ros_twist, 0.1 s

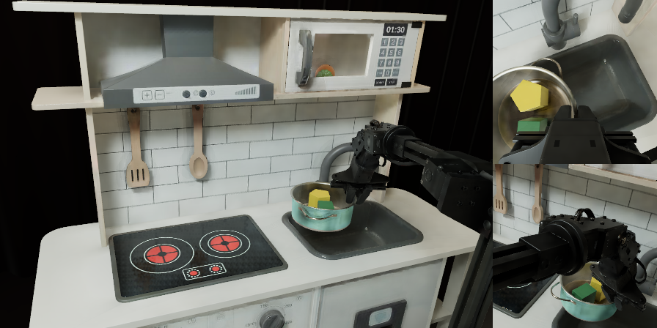R 328 -128 81, 42 -20 -89, -43 -90 -1, 7. Camera -210 351 410, 84 -40 -37, -42 -91 4

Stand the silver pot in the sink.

twist: {linear: {x: -0.027, y: -0.138, z: -0.117}, angular: {x: -0.03, y: 0.00, z: -0.37}}
gripper: {position: 0.000}
